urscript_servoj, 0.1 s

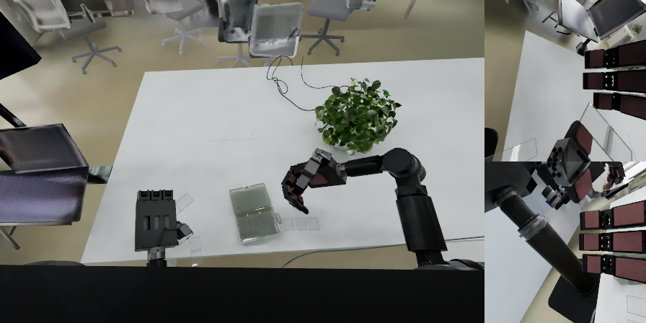R joints 124 -84 -91 -66 49 84 16, 439 -140 259, -6 99 13, -25 12 -96, 30, tips -23 93 159, -36 120 149, -40 142 127, -37 163 103. L joints 85 84 145 93 90 -67 113, 403 277 192, 69 -43 -59, -57 -82 -7, 34, tips -23 -99 156, -23 -145 160, -39 -150 124, -39 -169 98. Torso joints 13. Base. Camera 110 -2 933, 57 3 -82, 1 -100 -2
servoj([2.1721, -1.4631, -1.5903, -1.1482, 0.8532, 1.4587, 0.2868]) # right
rq_move(189) # right
set_thumb([-0.023, 0.093, 0.159]) # right
set_index([-0.036, 0.120, 0.149]) # right
set_middle([-0.040, 0.142, 0.127]) # right
set_ring([-0.037, 0.163, 0.103]) # right
servoj([1.4892, 1.4711, 2.5388, 1.6314, 1.5791, -1.1689, 1.9715]) # left
rq_move(184) # left
set_thumb([-0.023, -0.099, 0.156]) # left
set_index([-0.023, -0.145, 0.160]) # left
set_middle([-0.039, -0.150, 0.124]) # left
set_ring([-0.039, -0.169, 0.098]) # left
set_torso([0.013])
set_base([0.000, 0.000, 0.0000])

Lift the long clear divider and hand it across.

servoj([2.1721, -1.4655, -1.5904, -1.1482, 0.8521, 1.4578, 0.2881]) # right
rq_move(190) # right
set_thumb([-0.024, 0.093, 0.159]) # right
set_ring([-0.037, 0.162, 0.102]) # right
servoj([1.4823, 1.4577, 2.5548, 1.6435, 1.5731, -1.1391, 1.9573]) # left
rq_move(186) # left
set_index([-0.023, -0.146, 0.160]) # left
set_middle([-0.038, -0.150, 0.124]) # left
set_base([0.000, 0.000, -0.0003])
